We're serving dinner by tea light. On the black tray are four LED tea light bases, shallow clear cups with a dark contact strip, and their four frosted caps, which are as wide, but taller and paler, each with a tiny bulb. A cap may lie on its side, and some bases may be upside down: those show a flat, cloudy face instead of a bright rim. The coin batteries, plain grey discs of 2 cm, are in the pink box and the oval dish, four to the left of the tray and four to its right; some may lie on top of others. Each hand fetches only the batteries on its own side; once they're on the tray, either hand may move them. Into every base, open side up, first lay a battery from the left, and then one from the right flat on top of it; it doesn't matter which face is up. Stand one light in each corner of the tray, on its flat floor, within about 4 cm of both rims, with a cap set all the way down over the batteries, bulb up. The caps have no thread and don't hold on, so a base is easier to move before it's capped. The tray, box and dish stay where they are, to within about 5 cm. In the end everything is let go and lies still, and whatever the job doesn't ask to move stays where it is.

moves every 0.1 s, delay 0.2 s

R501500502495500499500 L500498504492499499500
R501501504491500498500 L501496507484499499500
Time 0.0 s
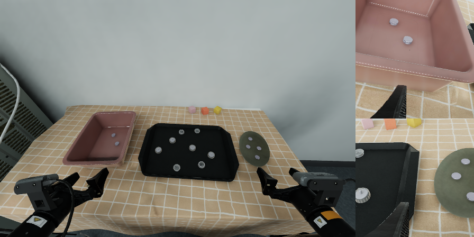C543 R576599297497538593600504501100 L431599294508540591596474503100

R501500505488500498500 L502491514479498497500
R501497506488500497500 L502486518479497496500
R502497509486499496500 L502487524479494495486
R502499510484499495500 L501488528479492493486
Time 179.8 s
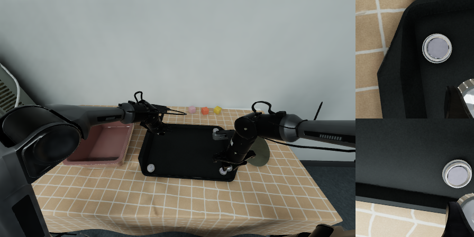C543 R546619308500600496599500513029 L475621355506590543598503481029

L490492507506496497500
L491493506505496497500
L495496506504498498500
L498498506503499499500
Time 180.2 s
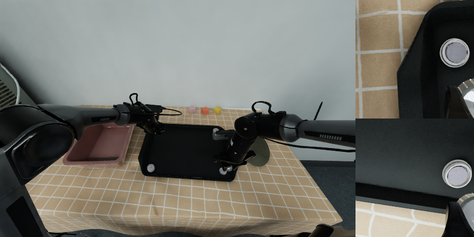C543 R546619308500600496599500513029 L471621357505588547599501488029

L501500506
L501501506
L501500505
L501497505
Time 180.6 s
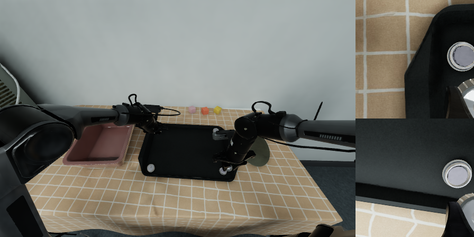C543 R546619308500600496599500513029 L471623357505588547599501489029

L501495505503501499500
L501495505503501499500
L501495505
L501496503
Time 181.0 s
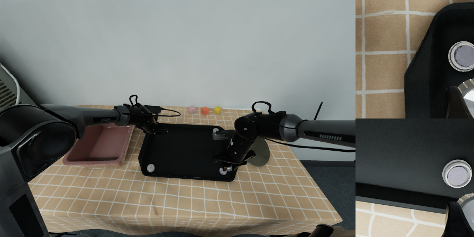C543 R546619308500600496599500513029 L471623358505588548599500489029

L500497502
L500498501
hold
hold
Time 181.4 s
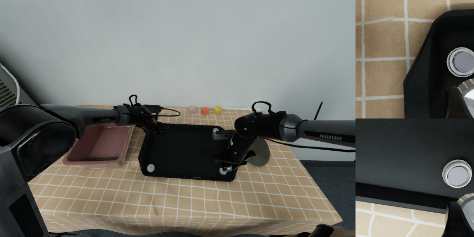C543 R546619308500600496599500513029 L471622359506587549599500488029

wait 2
R498507508 L502505504
R496513515 L503509508
R496516518 L504513511
R496516517 L504514511
R496513515 L503512510
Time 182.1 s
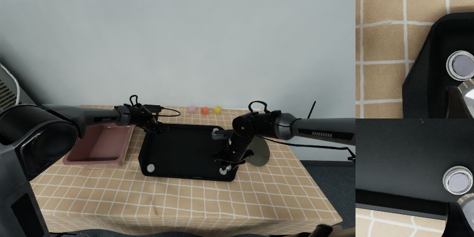C543 R546622310501600495599500513029 L472624360506587549599500488029

R497509511 L502508507
R498508505 L502507506
R499508500 L502507505
R499509497 L501508505
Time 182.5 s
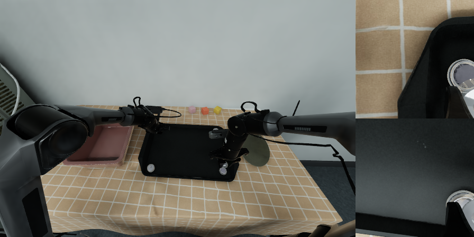C543 R545625314501600495599500513029 L472627362506587549599500488029

R500511494 L501508505
R500509494 L501506504
R500508494 L502506505
R500508494 L502506506
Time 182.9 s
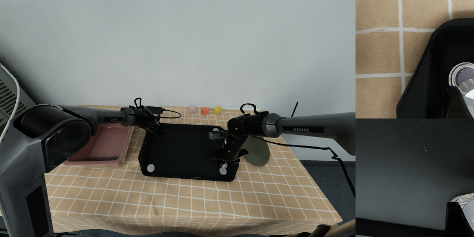C543 R545627313500600496599500513029 L472628363506587549599500488029

R500507494 L501506505
R499506496 L501504503
R499504497 L501503502
R499504497 L501503502
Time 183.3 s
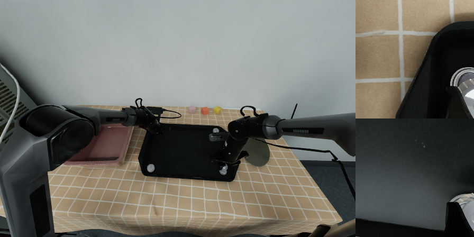C543 R546628313500600496599500513029 L472629364506587549599500488029

R499504497 L501503502
R499504497 L501503502
R499503497 L501502502
R499502498
